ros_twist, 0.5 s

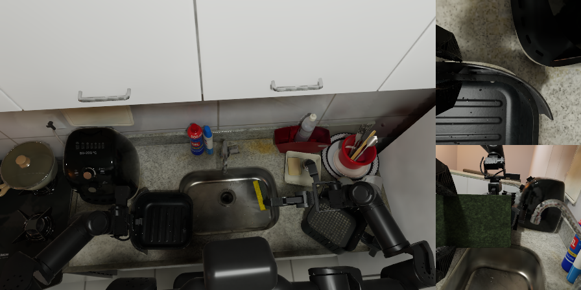R 321 -144 234, 5 92 -38, 19 -38 -91, 65. L 318 364 67, 20 -1 -98, -3 -100 0, 27. Camera 40 38 1377, 42 -2 -91, -6 -100 0

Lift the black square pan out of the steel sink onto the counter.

right_twist: {linear: {x: 0.000, y: 0.000, z: 0.000}, angular: {x: 0.00, y: 0.00, z: 0.00}}
right_gripper: {position: 0.054}
left_twist: {linear: {x: -0.001, y: -0.001, z: -0.002}, angular: {x: 0.00, y: 0.00, z: 0.00}}
left_gripper: {position: 0.000}
